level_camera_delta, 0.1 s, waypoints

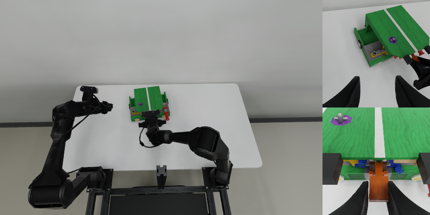R -53 863 428, -12 66 74, 99 1 15, 19. L -251 674 399, 33 77 55, 94 -22 -26, 37. Camera 991, 1 87 50, 100 -1 0

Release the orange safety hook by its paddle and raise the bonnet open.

R500487504480499497481 L499500500500499500502
